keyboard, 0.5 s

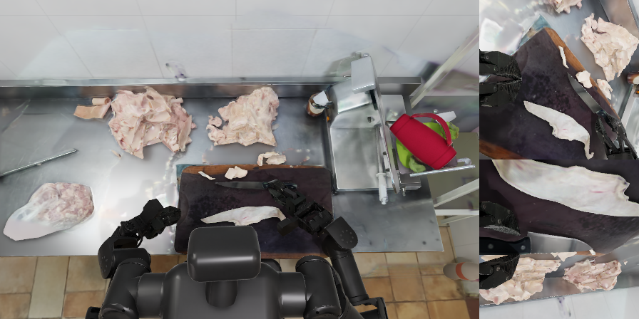R 136 1259 353, -60 49 64, -13 -84 52, 32. L -211 1205 238, 51 74 43, 65 0 -76, 0. Camera 1343, 1 94 35, 100 -1 0

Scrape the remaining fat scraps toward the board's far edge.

R> a5 r7 w4 i25 q2 l4 x32
